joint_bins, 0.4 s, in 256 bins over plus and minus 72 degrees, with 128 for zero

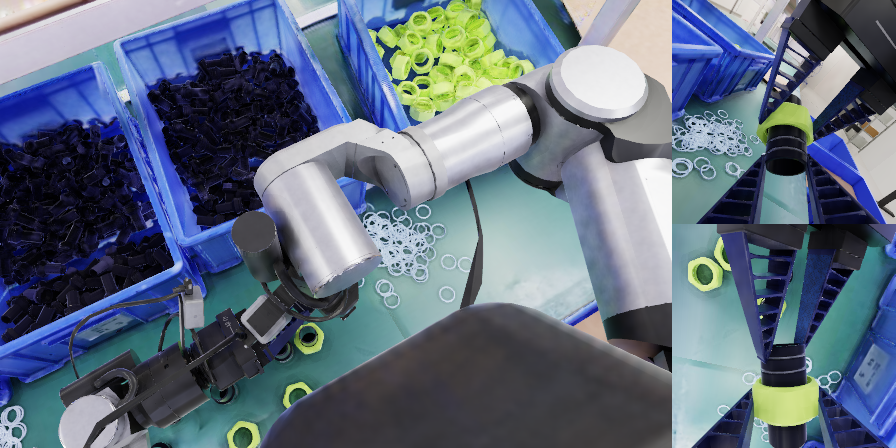R joints -88 -46 66 -117 -86 90 -106, 302 -53 206, 1 7 -100, 96 29 3, 47. L joints -7 19 -7 -99 105 74 137, 293 -18 196, 9 -100 -1, -77 -8 63, 34. Camera 139 4 862, 33 -18 -92, -48 -88 0

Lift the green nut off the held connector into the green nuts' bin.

134 106 123 124 123 126 114 7 128 128 128 128 128 128 128 0
